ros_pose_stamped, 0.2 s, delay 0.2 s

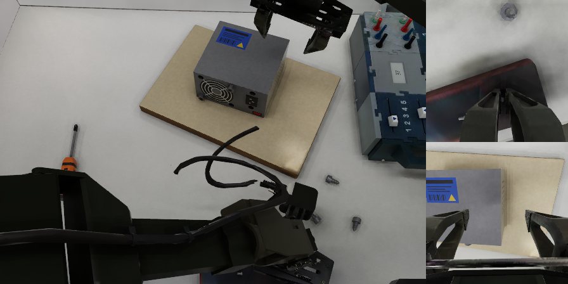R 474 -112 177, 15 9 -98, -37 -92 -14, 71. L 111 -82 26, 1 0 -100, -38 -92 0, 3. Camera 22 -6 677, 44 4 -89, 2 -100 -4
right_pose: {position: {x: 0.4739, y: -0.1116, z: 0.1767}, orientation: {x: -0.977, y: 0.194, z: -0.066, w: 0.057}}
right_gripper: {position: 0.0712}
left_pose: {position: {x: 0.1108, y: -0.0821, z: 0.0263}, orientation: {x: 0.981, y: -0.194, z: 0.006, w: 0.001}}
left_gripper: {position: 0.0033}

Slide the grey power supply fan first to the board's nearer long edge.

right_pose: {position: {x: 0.5287, y: -0.0852, z: 0.1811}, orientation: {x: -0.975, y: 0.194, z: -0.085, w: 0.070}}
left_pose: {position: {x: 0.1101, y: -0.0831, z: 0.0243}, orientation: {x: 0.981, y: -0.194, z: 0.006, w: 0.002}}
left_gripper: {position: 0.0000}
